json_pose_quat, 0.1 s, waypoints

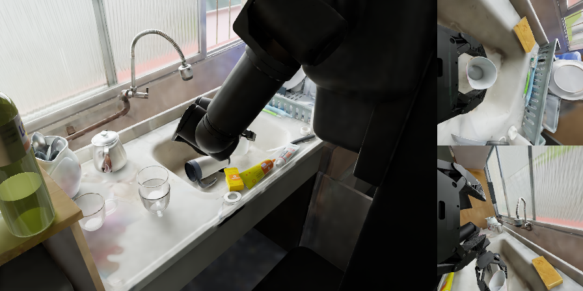R 424 -145 422, 55 78 -29, -28 -16 -95, 94. L 404 -139 94, 22 -69 -69, -94 -35 5, 74. Camera -278 683 817, 57 -58 -58, -71 -70 0
{"right": {"position": [0.424, -0.145, 0.422], "rotation": [0.578, -0.748, 0.295, -0.138], "gripper": 0.094}, "left": {"position": [0.404, -0.139, 0.094], "rotation": [0.244, 0.760, -0.515, 0.312], "gripper": 0.074}}

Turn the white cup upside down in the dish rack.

{"right": {"position": [0.433, -0.129, 0.431], "rotation": [0.614, -0.708, 0.331, -0.105]}, "left": {"position": [0.415, -0.124, 0.162], "rotation": [0.353, 0.750, -0.440, 0.346], "gripper": 0.032}}
